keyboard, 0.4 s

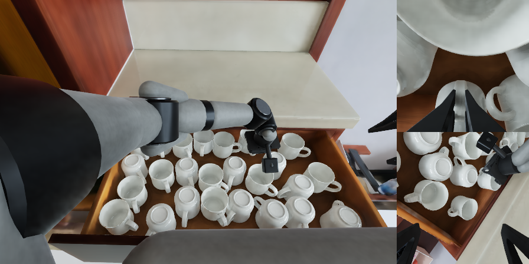R 440 350 298, -59 77 27, -57 -62 54, 88. L 205 547 437, -3 97 24, -100 -1 -9, 9. Base. Camera 624, 1 72 70, 100 -1 0

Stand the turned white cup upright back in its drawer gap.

L> a1 f7 w1 i1 q1 x9
